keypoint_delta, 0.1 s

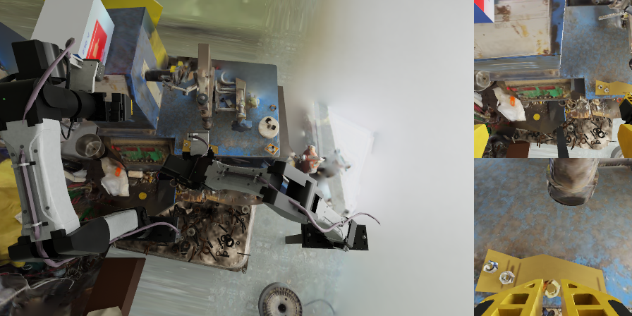R -114 819 313, -1 64 77, 100 2 -1, 11. L -322 558 324, 5 88 47, 100 -2 -6, 94. Camera 1132, 1 95 32, 100 -1 0

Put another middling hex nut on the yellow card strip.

R492513512498505494489503498 L500500500500500500500500500
